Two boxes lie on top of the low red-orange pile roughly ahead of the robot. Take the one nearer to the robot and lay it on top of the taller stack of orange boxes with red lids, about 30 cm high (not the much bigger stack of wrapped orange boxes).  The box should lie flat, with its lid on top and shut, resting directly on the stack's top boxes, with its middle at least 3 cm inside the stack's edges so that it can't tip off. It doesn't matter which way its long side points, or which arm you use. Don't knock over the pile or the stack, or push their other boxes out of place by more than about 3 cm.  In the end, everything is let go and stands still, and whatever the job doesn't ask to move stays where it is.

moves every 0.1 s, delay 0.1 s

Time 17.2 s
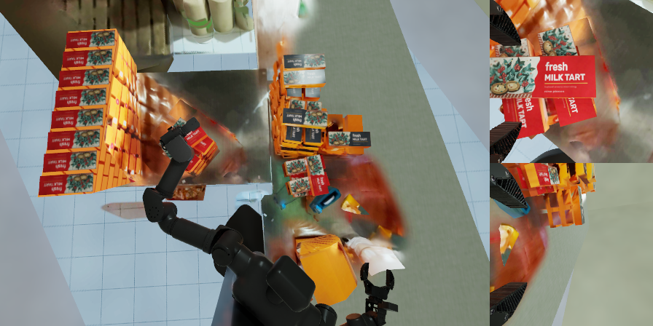C580 R671815179528523593595504470106e574794088 L419802328494599514561515422106e417748241

hold
hold
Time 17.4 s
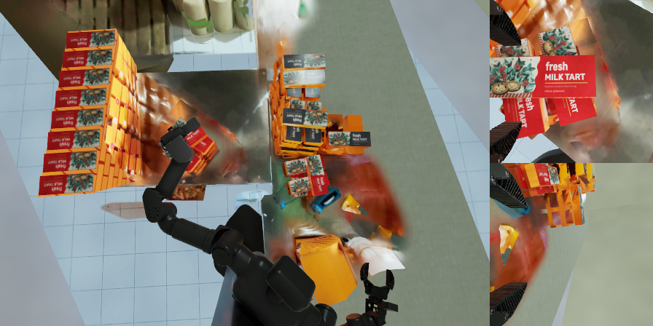C580 R671815179528523593595504470106e574794088 L419802328494599514561514422106e416748241

hold
hold
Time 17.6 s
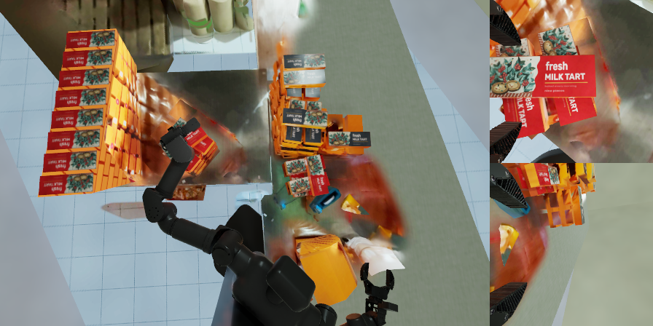C580 R671815179528523593595504470106e574794088 L419802328494599514561514422106e416748241

hold
hold
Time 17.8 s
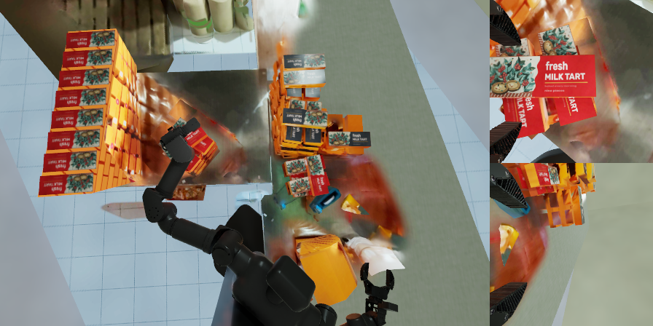C580 R671815179528523593595504470106e574794088 L419802328494599514561514422106e416748241

hold
hold
